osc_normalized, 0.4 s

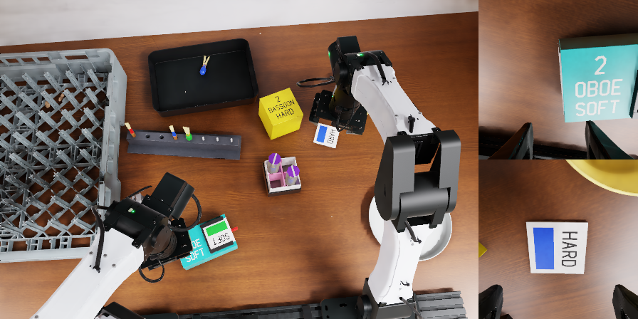R 415 -231 69, 4 1 -100, -36 -93 -2, 73. L 152 149 101, -1 -3 -100, 27 -96 2, 36. Camera 21 11 915, 36 -2 -93, -8 -100 -1

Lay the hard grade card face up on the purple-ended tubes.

[-0.003, 0.004, -0.016, 0.000, 0.005, 0.001, -0.59, -0.012, 0.012, -0.032, 0.010, 0.014, 0.019, 0.26]
